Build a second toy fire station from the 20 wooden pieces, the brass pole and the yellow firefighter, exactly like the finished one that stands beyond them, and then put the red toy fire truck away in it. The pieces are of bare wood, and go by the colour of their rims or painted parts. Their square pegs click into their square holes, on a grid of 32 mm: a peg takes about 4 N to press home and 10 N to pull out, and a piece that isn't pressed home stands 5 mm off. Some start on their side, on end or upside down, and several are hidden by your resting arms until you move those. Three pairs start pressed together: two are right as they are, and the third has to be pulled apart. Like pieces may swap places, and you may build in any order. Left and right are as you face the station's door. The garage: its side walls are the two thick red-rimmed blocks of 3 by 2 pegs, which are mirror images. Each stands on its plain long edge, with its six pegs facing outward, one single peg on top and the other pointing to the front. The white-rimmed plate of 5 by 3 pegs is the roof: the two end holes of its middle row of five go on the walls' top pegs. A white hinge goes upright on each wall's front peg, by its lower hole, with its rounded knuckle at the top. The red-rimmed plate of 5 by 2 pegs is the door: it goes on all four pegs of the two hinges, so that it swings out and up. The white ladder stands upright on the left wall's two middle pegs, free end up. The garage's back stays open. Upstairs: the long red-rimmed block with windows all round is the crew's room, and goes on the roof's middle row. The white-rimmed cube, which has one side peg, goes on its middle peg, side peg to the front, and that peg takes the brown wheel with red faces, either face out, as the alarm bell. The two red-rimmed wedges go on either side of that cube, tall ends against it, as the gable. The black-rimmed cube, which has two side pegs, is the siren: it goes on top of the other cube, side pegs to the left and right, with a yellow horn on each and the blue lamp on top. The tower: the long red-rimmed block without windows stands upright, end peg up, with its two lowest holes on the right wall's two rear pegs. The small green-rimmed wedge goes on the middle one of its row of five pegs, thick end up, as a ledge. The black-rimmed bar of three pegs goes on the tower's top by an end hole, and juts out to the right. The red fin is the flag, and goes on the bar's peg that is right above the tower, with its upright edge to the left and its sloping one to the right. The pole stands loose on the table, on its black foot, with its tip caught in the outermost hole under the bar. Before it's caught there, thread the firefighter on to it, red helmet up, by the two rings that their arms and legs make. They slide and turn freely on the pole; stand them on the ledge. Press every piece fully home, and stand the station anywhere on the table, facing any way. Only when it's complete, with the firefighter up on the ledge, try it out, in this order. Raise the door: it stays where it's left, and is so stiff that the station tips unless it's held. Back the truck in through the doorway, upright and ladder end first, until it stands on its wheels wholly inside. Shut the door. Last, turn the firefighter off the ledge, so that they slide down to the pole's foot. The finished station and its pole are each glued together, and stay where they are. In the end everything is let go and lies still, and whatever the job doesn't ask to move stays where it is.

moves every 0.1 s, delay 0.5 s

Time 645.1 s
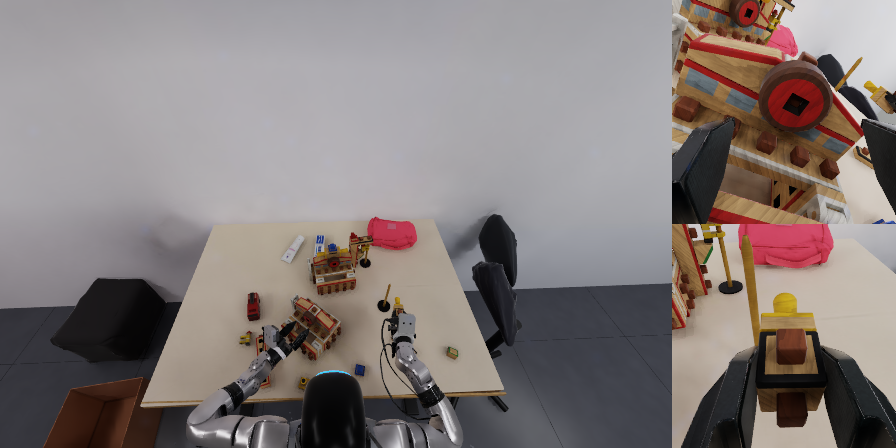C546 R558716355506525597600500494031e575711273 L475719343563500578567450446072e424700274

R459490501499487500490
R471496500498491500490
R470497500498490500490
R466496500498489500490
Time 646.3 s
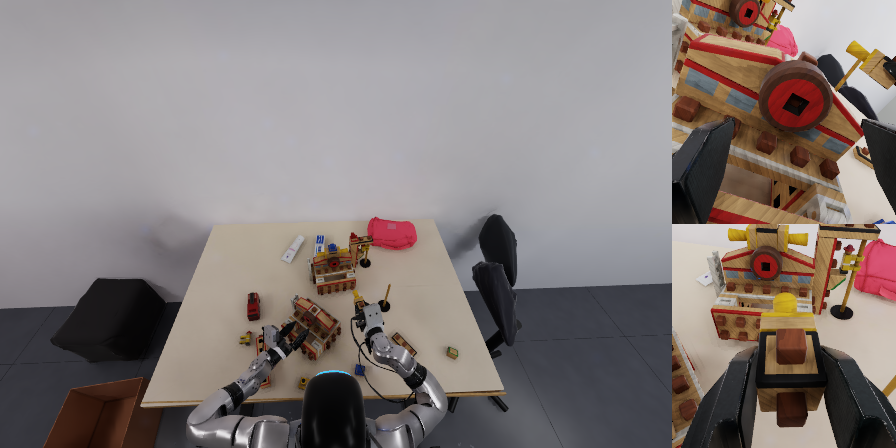C546 R525705356469524592595499532031e570709289 L475719343563500578567450446072e424700274

R457492501498485500490
R472497501498490500490
R472498501499489499490
R467497501499487499490
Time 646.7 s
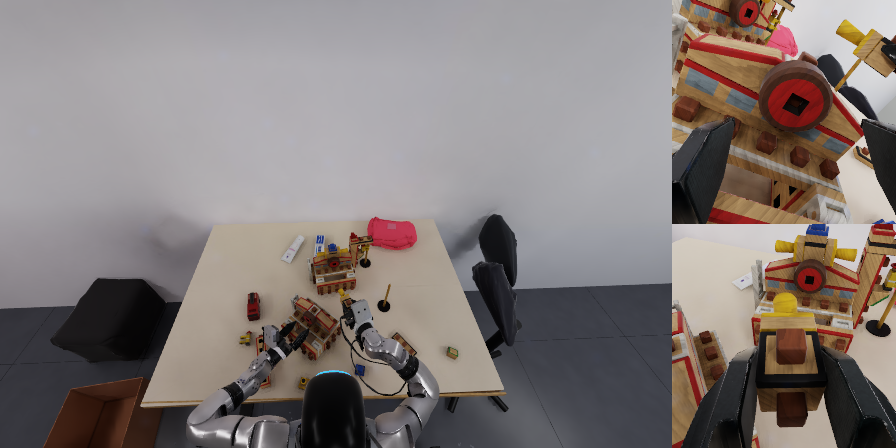C546 R513702356457525587589498545031e565707296 L475719343563500578567450446072e424700274

R463493502500486499490
R469499502500486499490
R474503502500487499490
R478502502501489500490
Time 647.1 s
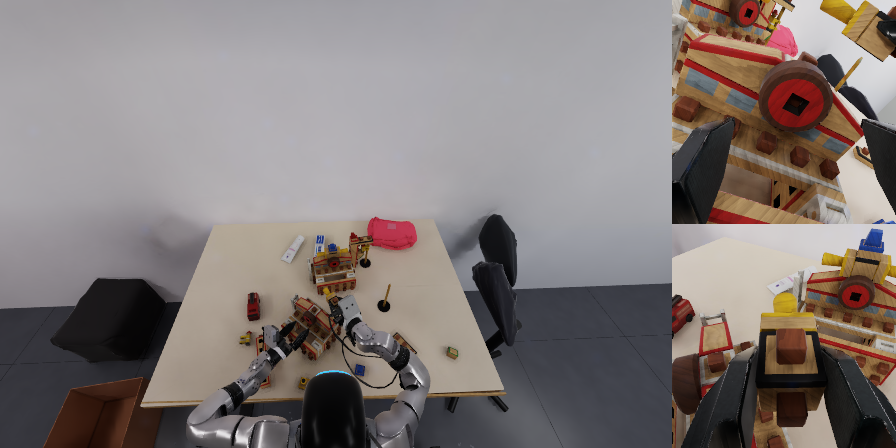C546 R502700356446526580583499556031e560705301 L475719343563500578567450446072e424700274

R482500502501491500490
R488502502501494500490
R493504502501496500490
R494505501501497501490
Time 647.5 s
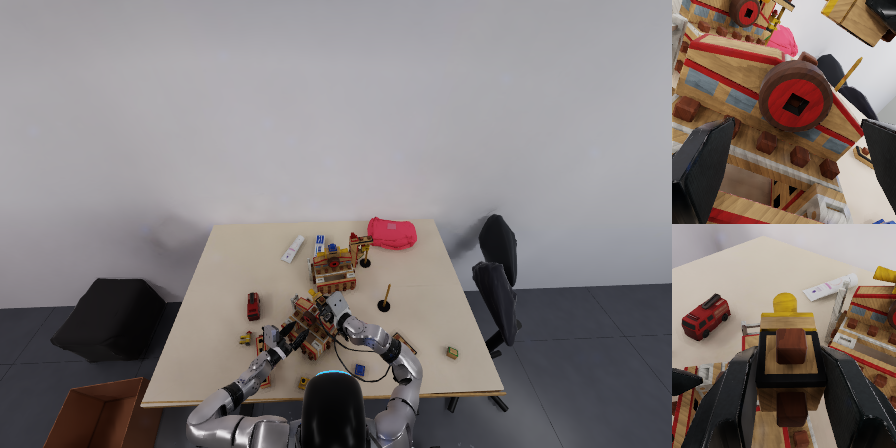C546 R490699356432527568571499571031e555702306 L475719343563500578567450446072e424700274

R495506500
R495505501501498500490
R495505500501497500490
R495503500501497500490
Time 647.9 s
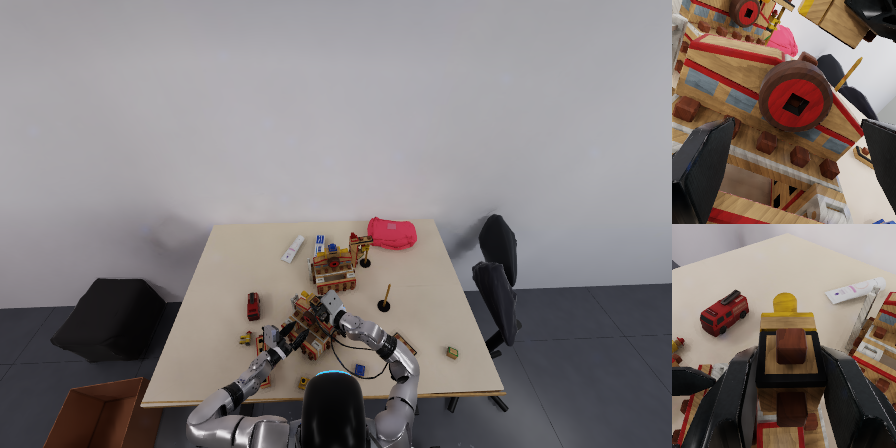C546 R486701356426528561564499577031e553702307 L475719343563500578567450446072e424700274

R496500500
R497497501
R497497501
R498497501
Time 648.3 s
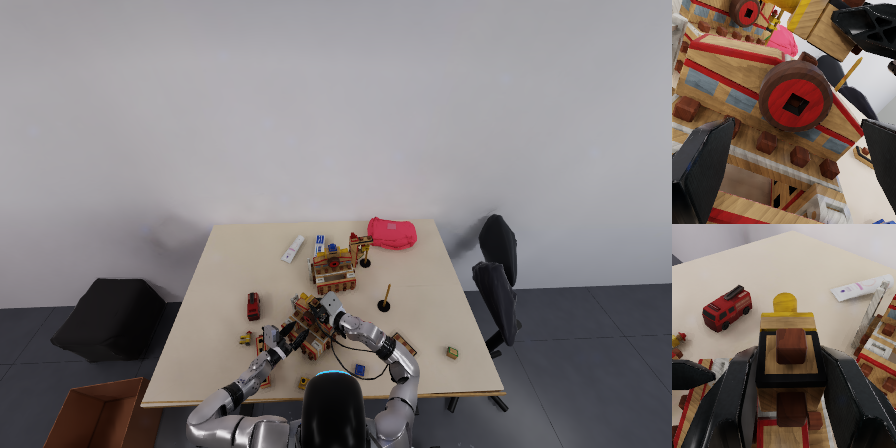C546 R485704356425528559562499579031e553703306 L475719343563500578567450446072e424700274

R497496501
R497496501
R498497501
R497496500
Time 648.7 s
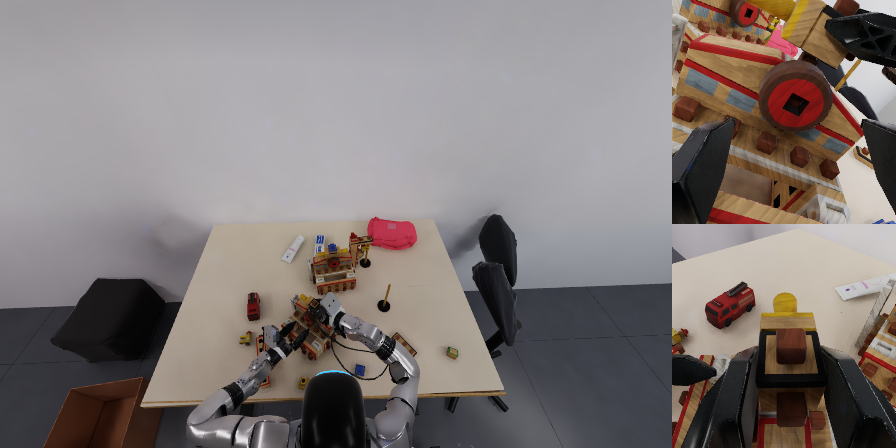C546 R484706356424528558560499580031e553703306 L475719343563500578567450446072e424700274

R497496500
R497496500
R497496500
R497496500
R498496500
R498497501
R498496500501500502490
R497496500501500503490
R497497499
R497497500
R498497500
R498498501
R498498500
R498497500
R498498500
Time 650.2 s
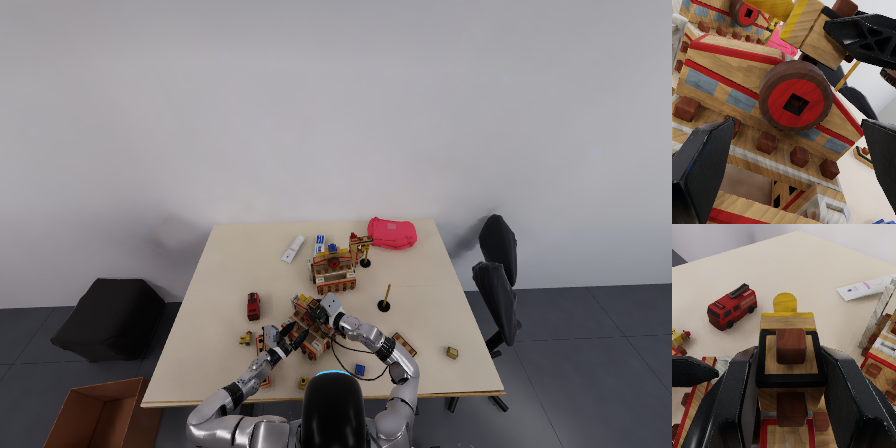C546 R484706356423527558560500580031e553704306 L475719343563500578567450446072e424700274

R498498500
R498498500
R498497500
R498497500
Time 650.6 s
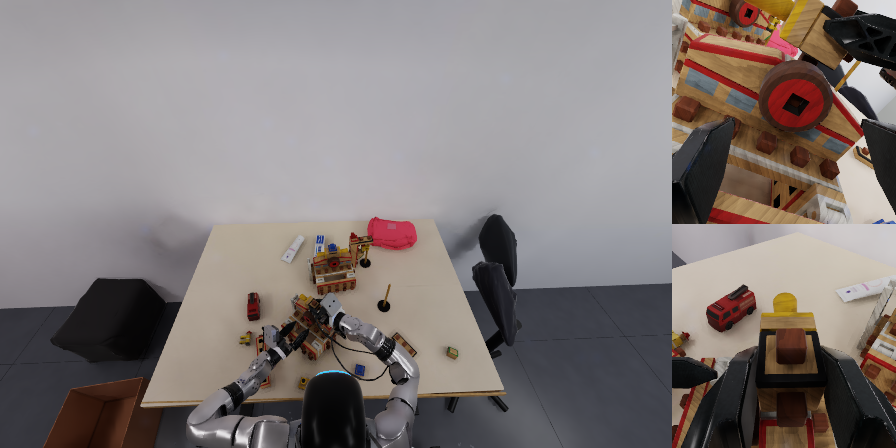C546 R484706356423526558560500580031e553704306 L475719343563500578567450446072e424700274

R498498500
R498498500
R499498500
R499498500
R499498500
R499498501
R499498501
R499498501
R499498500
R499498500
R499498500
R499498500
R499498500
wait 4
R500500500
R500501500
R500503500
R500506500
R500507499
R500508499499500499490
R500506500
R500506499
R500505499
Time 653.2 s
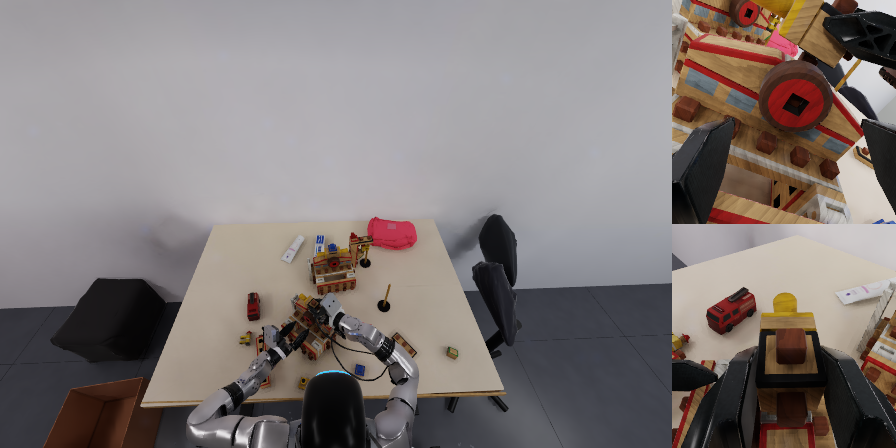C546 R484706356423525558560500580031e553705306 L475719343563500578567450446072e424700274

R500505499
R500506499
R500505499
R500505499
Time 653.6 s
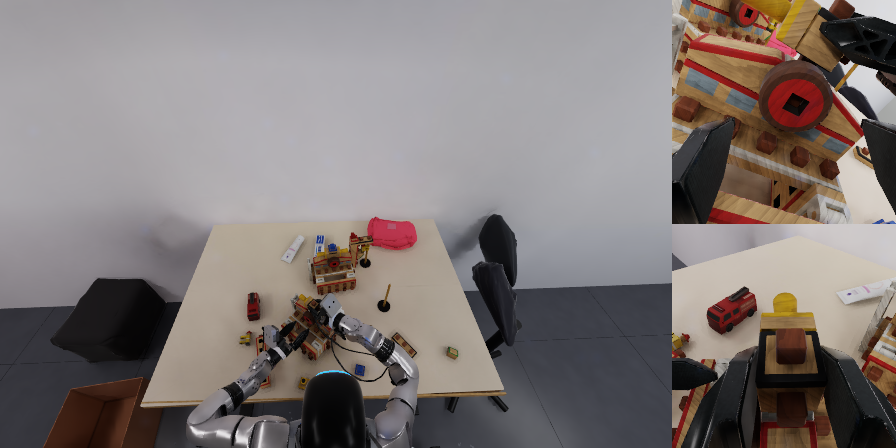C546 R484706356423525558560500580031e553705305 L475719343563500578567450446072e424700274

R500505499
R500505499
R500505499
R500505499
R500504500
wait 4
R501504500499500499490
R501508499
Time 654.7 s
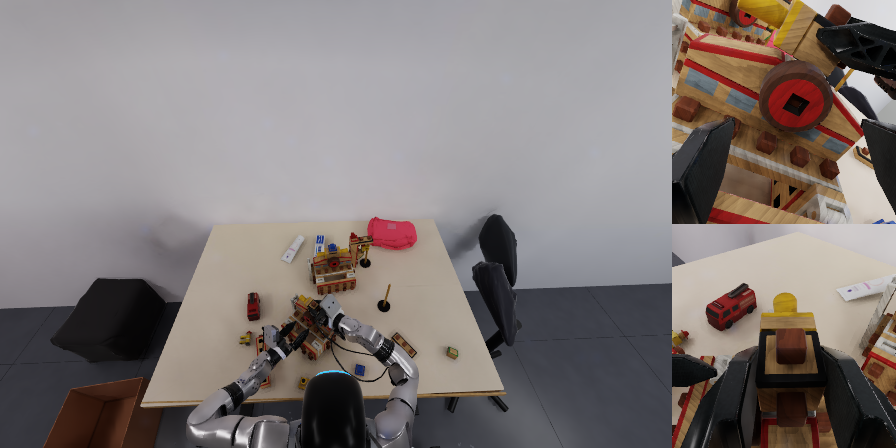C546 R484707356423526558560500580031e553705305 L475719343563500578567450446072e424700274

R502511499498500498490
R502514499497500497490
R502516498496500496490
R503518498496500496490
R502516498496500497490
R502515498496500497490
R501509499498500498490
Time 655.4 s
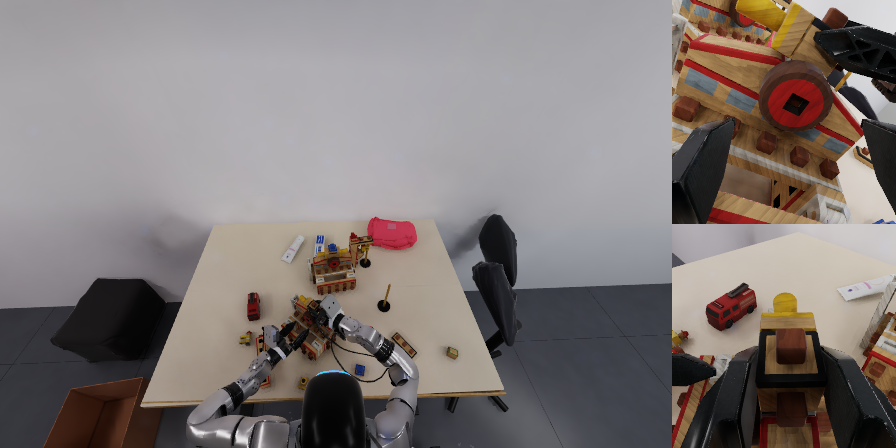C546 R484708356423526558560500580031e553706305 L475719343563500578567450446072e424700274

R500502499499499499490
R500500499500500500490
R500497500
R500497500
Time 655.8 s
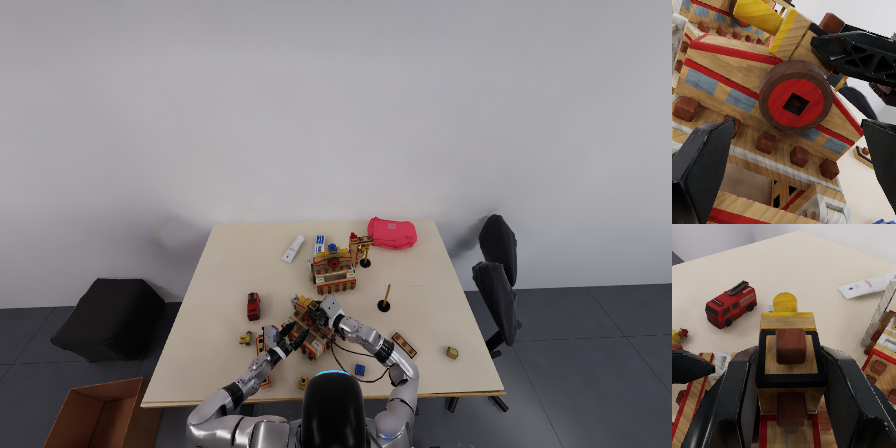C546 R484709356423526558560500580031e553706305 L475719343563500578567450446072e424700274

R500498499
R500498499
hold
hold
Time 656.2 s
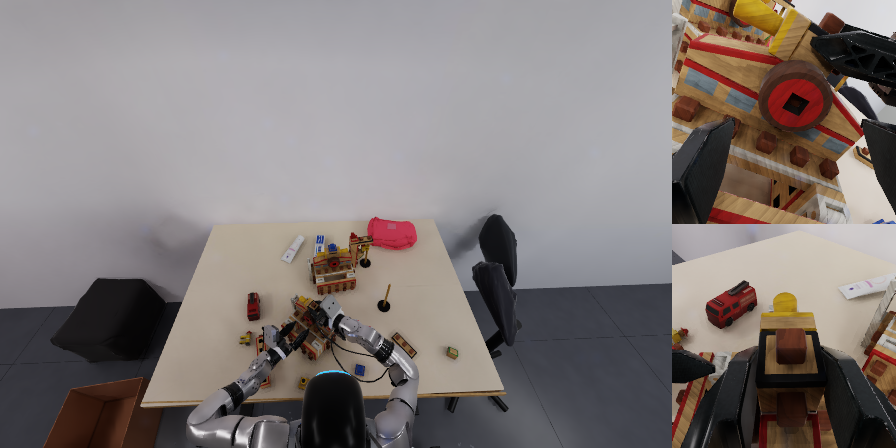C546 R484709356423526558560500580031e553706305 L475719343563500578567450446072e424700274

hold
hold
hold
hold
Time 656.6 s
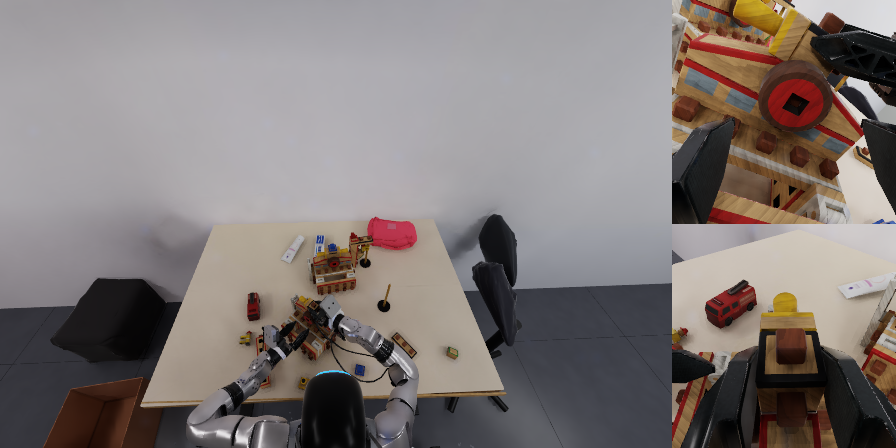C546 R484709356423526558560500580031e553706305 L475719343563500578567450446072e424700274

R500498500500499501521 L493500498501501505500
R500499500501499501521 L486500497503501511500
R503498498501500501517 L474501494504502517500
R507497497 L467500492505502520500
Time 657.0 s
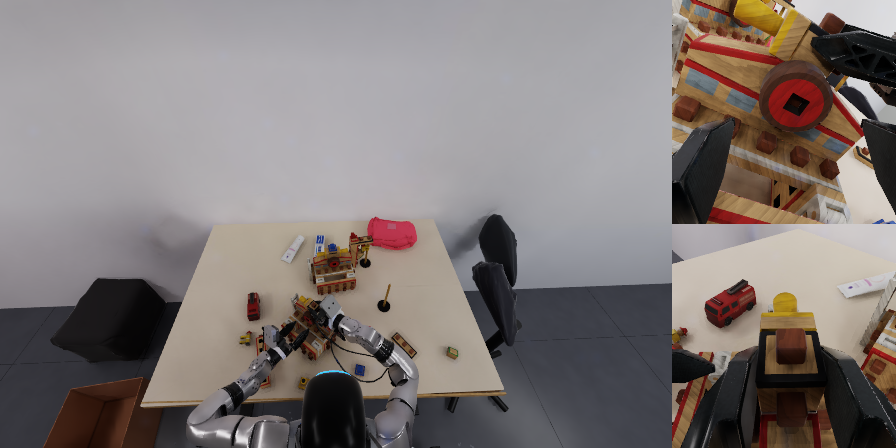C546 R484709356423527558560500580031e553706305 L475719343563500578567450446072e424700274

R511496493 L460499491506502521500
R512495491 L461499491506502520500
R508496493 L473498495505502514500
R509496491 L474498495505502514500
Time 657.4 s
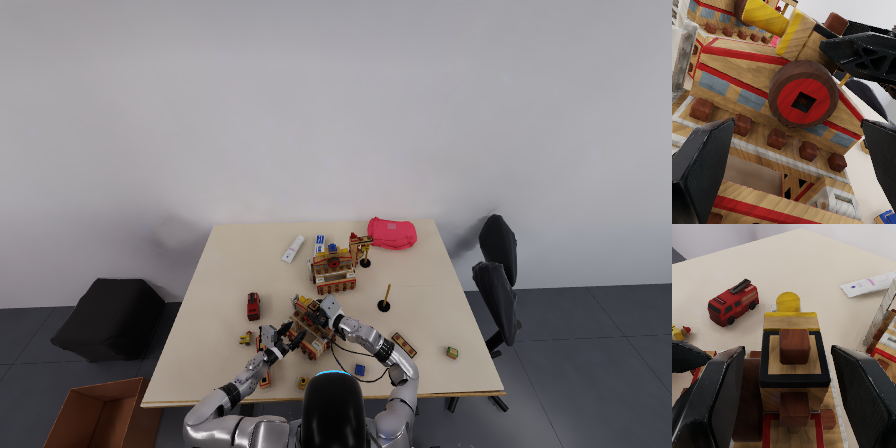C546 R484709355422527557559501580049e553706305 L472719342563504577571456445072e423696273

R513496489 L469499494505502516500
R516497485501495496500 L469501494505501518500
R514497484503490492500 L477501496504501516500
R508501482504486488500 L488502497502501510500
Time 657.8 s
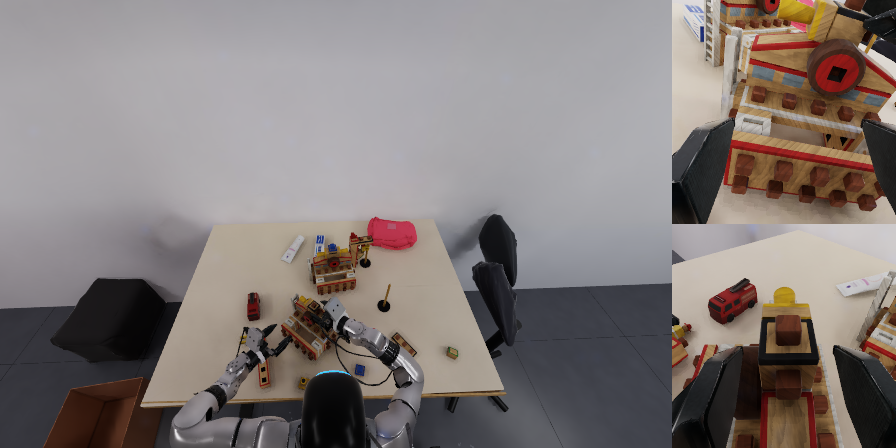C546 R487707353423526558560500580050e557706303 L459719339563516576577477441072e422686270

R504504482505484487500 L493502498501500505500
R501508483506484485500 L496503499
R500511485505485485500 L496503499
R498512485505485485500 L496503499
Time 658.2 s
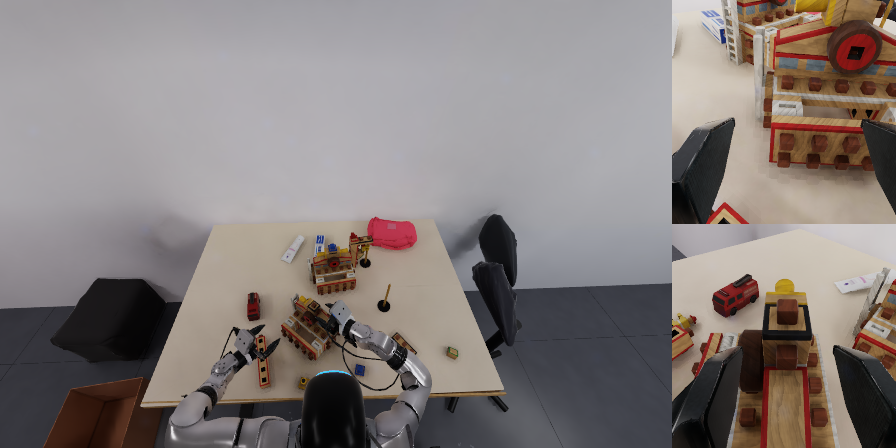C546 R492706349422528556558498582050e561704301 L451718337561522576579494438072e423680269

R497514486505485484500 L496503499
R497515486506485484505 L496503499
R496515486506485484505 L496503500
R496516486505485484500 L496503500
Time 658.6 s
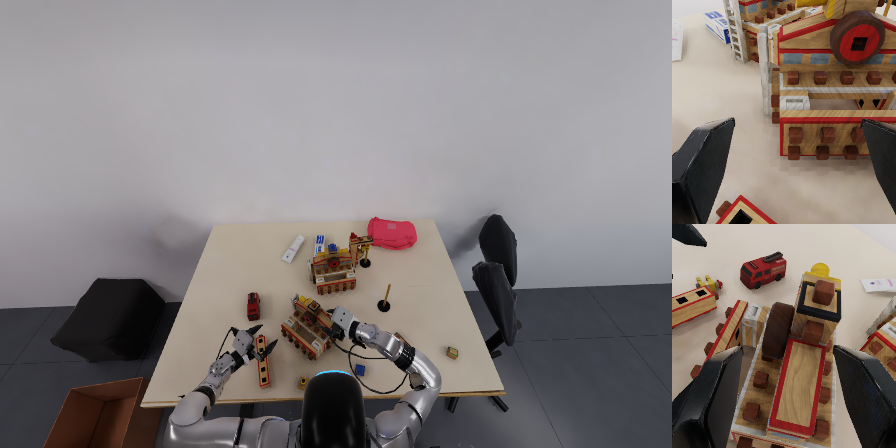C546 R493707342417537542539485591050e565699300 L449718337561524576578499437072e423678269

R495515487506485485500 L496503499
R494516487505484485500 L496503499
R493515486506484485500 L496503500
R493514487506484485500 L496502500
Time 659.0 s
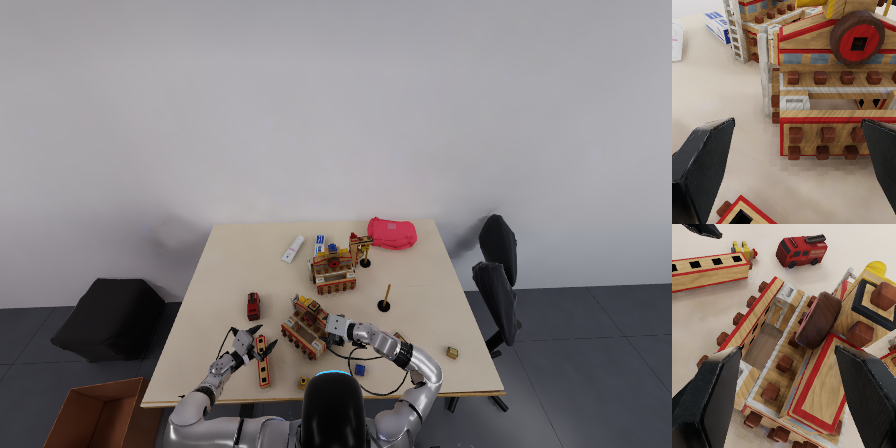C546 R492709337417548529519476595052e565695301 L449718337561524576578500437072e423678269

R494515487506485485500 L496503500
R494515487505485484500 L497503499
R493514487506485485500 L497502499
R494515488506485485500 L497502499
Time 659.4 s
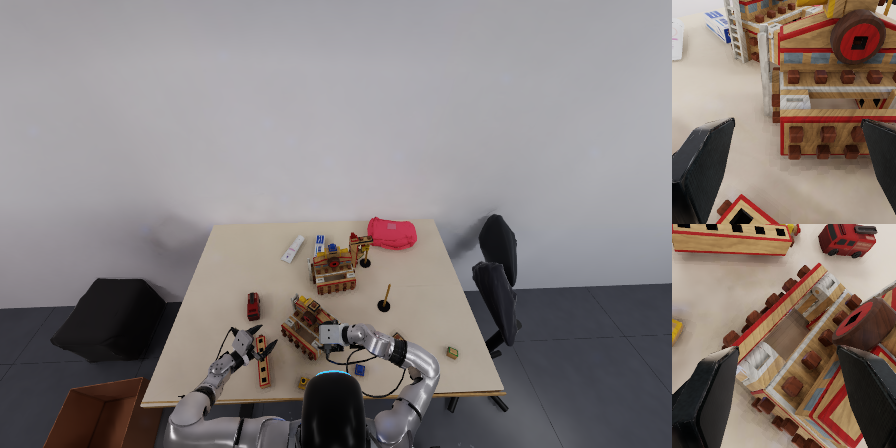C546 R489714330423563515492467594054e562691304 L449718337561524576578500437072e423678269

R495516489506486484500 L497502499
R495514489506485484500 L496503500
R494514489506485485500 L496503500
R495515490506486485500 L497502499
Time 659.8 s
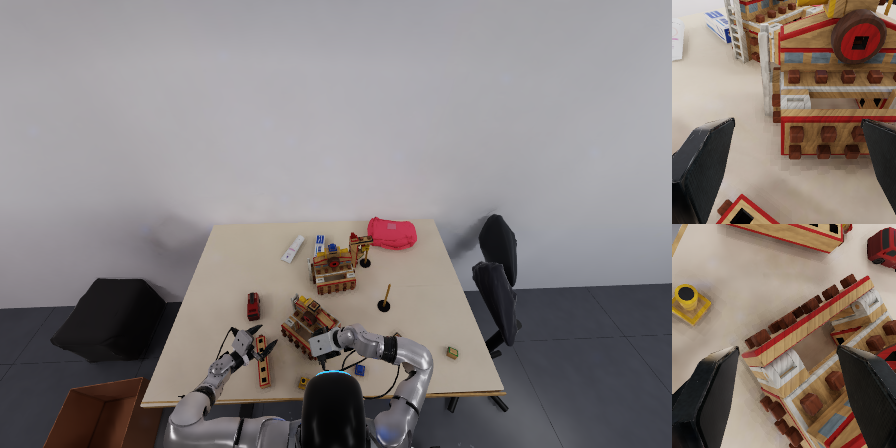C546 R486718324433574505467465587054e557687308 L449718337561524576578500438072e423679269

R495515490506485485500 L497502499
R495514491506485485500 L497502500
R495514492506485485500 L498502500
R495515491506485485500 L498502500
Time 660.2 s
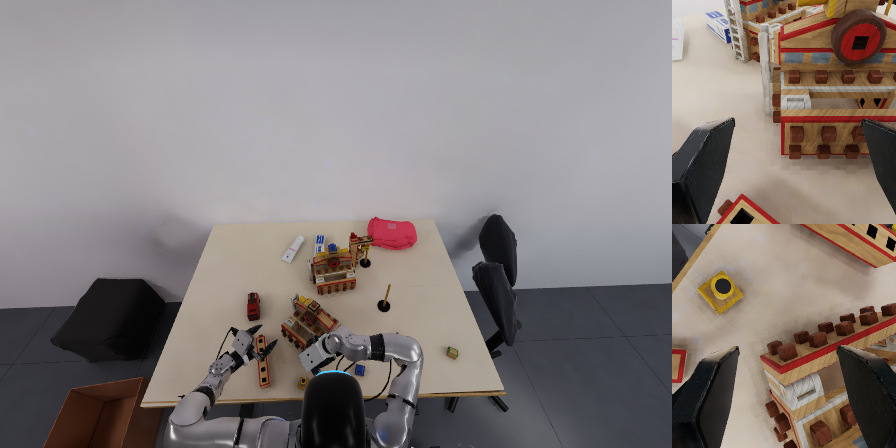C546 R483722318448585498443467576054e550683311 L449718337561524576578500438072e423678269

R496515493506486486500 L498502500
R497516493506485486500 L498502500
R497516494506486486500 L498502500
R498512498505491491500 L498501500
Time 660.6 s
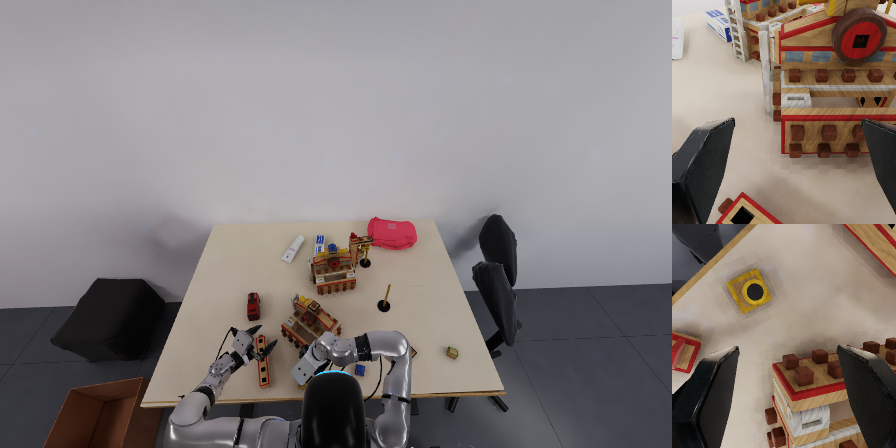C546 R481726313465593495424475560054e541679313 L449719336561524576578500438072e423678269

R499511502504493493500 L498501500
R500511503504494493500 L498501500
R498511501504493493500 L498501500
R499508503504495495500 L498501500
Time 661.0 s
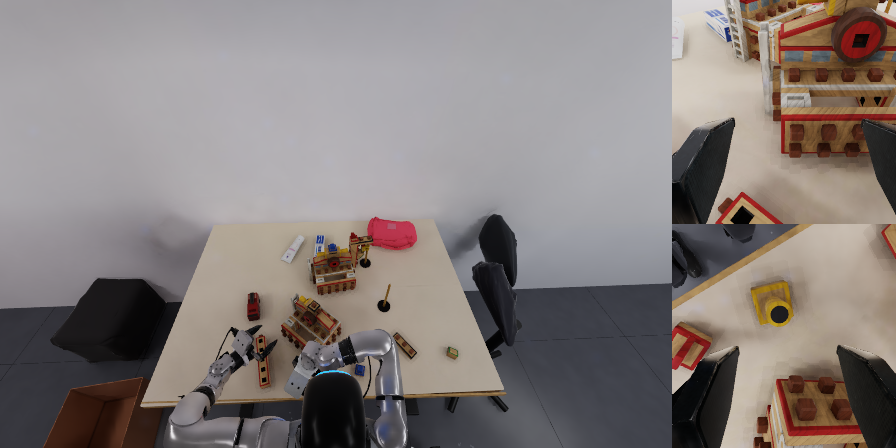C546 R480730308480598495412484545054e532677313 L449719336561525576578500438072e423678269

R499508504503496496500 L498501500
R500508504503496496500 L498501500
R500509504503496496500 L498501500
R500508505503496496500
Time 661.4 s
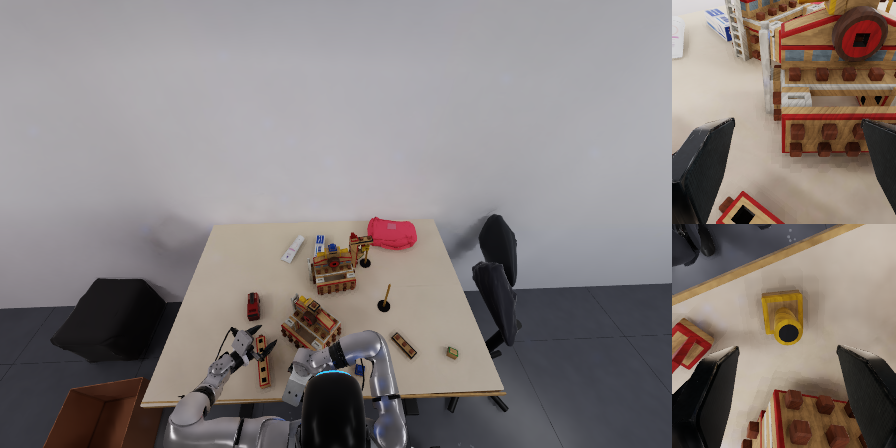C546 R479735306492600498405493532054e525677312 L449719336560525576578500438072e423678269

R499506505502498498500
R499503505
R500501505
R500501504
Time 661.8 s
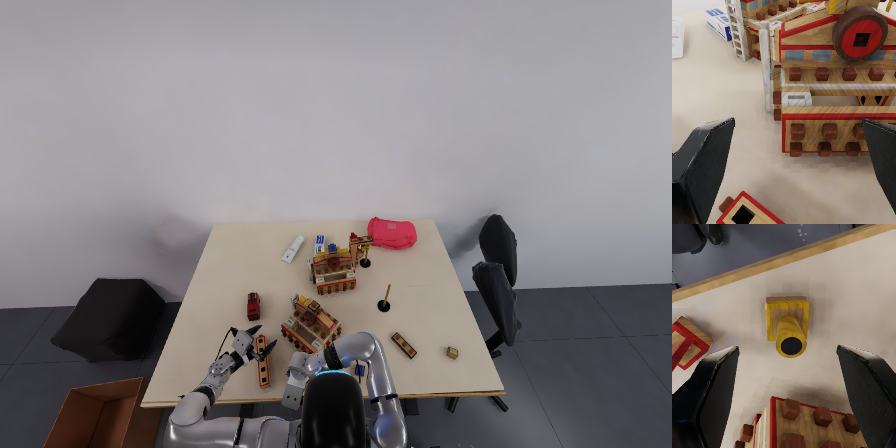C546 R479737305498600500403498526054e522678311 L449719336560525576578500438072e423678269

R500501504
R500501504
R500501504
R500501504
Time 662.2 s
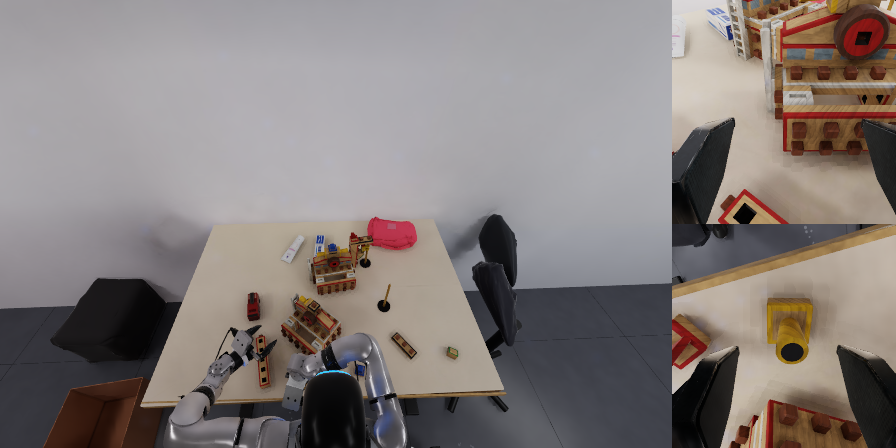C546 R479739305500600501403500523054e521678311 L448719336560525576578500438072e423678269

R500501504
R500501503
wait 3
R499508500
R499516500500501500500
R499520500
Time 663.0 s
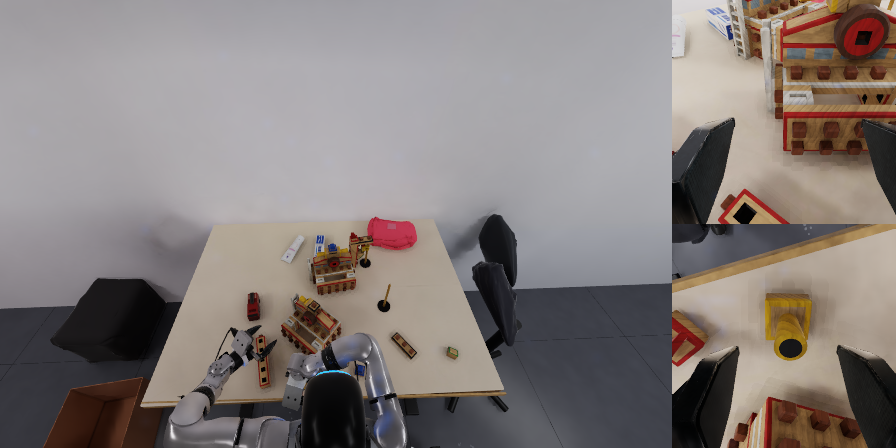C546 R479739306500600502403500523054e521678311 L448719336560525576578500438072e423678269

R499520500500502500500
R499516501
R499514501
R499510501
R499508500
